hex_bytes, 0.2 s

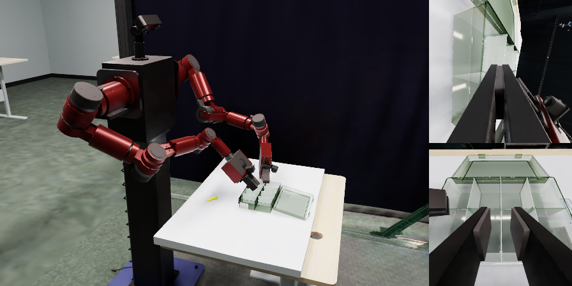R 162 686 1380, 67 70 -25, -36 0 -93, 23. L 219 694 1447, -4 43 -90, -2 -90 -43, 0. Camera 748, 0 34 94, 100 0 0

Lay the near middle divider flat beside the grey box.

7A87FF858800800800B61800800800800800800FFF
